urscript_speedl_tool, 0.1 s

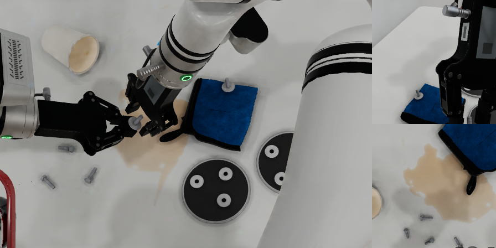R -177 732 372, -47 88 0, 50 27 -83, 31. L -201 751 368, 75 64 15, 19 1 -98, 10. Camera 871, -14 89 43, 99 15 0

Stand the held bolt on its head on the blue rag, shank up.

speedl(in_tool([0.001, -0.006, -0.003, 0.04, 0.03, -0.04]), a=5) # right
rq_move(110) # right
speedl(in_tool([0.000, 0.000, 0.000, 0.00, 0.00, 0.00]), a=5) # left
rq_move(255) # left
